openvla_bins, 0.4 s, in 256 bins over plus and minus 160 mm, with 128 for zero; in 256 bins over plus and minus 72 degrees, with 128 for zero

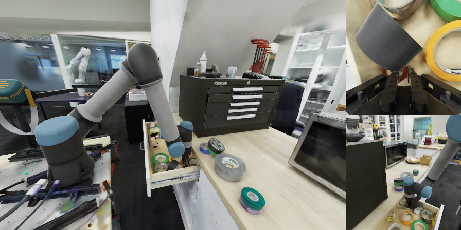R 75 340 763, -2 98 19, -7 -19 98, 14. Camera 462, 2 -93 -36

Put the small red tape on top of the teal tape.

129 117 123 136 128 128 0
